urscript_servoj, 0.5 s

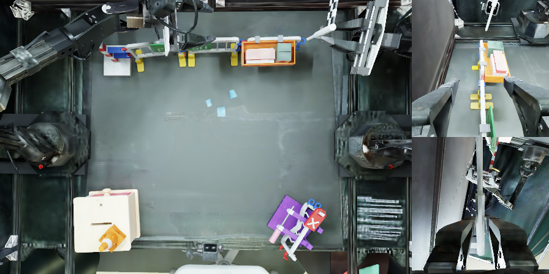R joints -88 -16 54 95 81 39, 241 -244 270, 14 99 -4, -96 13 -23, 11. L joints 46 10 18 -99 40 114, 283 1 219, 6 -96 -28, -100 -6 1, 56. Camera 8 -8 853, 2 3 -100, 0 -100 -3
servoj([-1.5401, -0.2712, 0.9347, 1.6622, 1.4068, 0.6722]) # right
rq_move(210) # right
servoj([0.8007, 0.1732, 0.3142, -1.7258, 0.6920, 1.9953]) # left
rq_move(29) # left

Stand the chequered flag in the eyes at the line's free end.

servoj([-1.5382, -0.1888, 1.0112, 1.8451, 1.3218, 0.6873]) # right
rq_move(255) # right
rq_move(25) # left
